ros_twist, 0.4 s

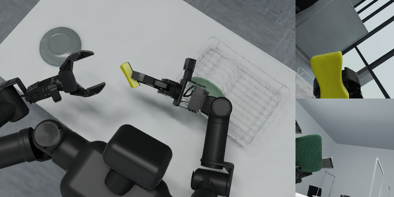R 315 184 325, -31 89 34, 12 40 -91, 46. L 286 280 324, 83 -56 -1, -47 -68 -57, 108. Camera 26 -74 1433, 22 15 -96, 56 -83 0

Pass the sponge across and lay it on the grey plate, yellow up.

right_twist: {linear: {x: 0.015, y: 0.020, z: 0.014}, angular: {x: 0.07, y: 0.34, z: -0.05}}
right_gripper: {position: 0.035}
left_twist: {linear: {x: -0.020, y: -0.061, z: 0.003}, angular: {x: -0.38, y: -0.04, z: -0.12}}
left_gripper: {position: 0.108}
